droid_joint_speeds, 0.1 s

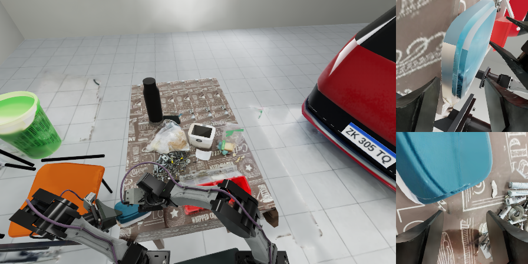R joints 64 121 84 -18 -3 -37, 234 219 42, 21 54 -81, 94 12 32, 52. L joints 70 131 67 -78 50 58, 164 362 20, 54 -74 -40, 25 -31 91, 54. Camera -92 46 867, 66 -3 -75, 0 -100 3

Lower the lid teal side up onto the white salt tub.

[0.12, -0.11, -0.37, 0.69, 0.57, -0.03, 0.40, 0.00, -0.09, 0.00, -0.10, 0.00, 0.00, 0.36]
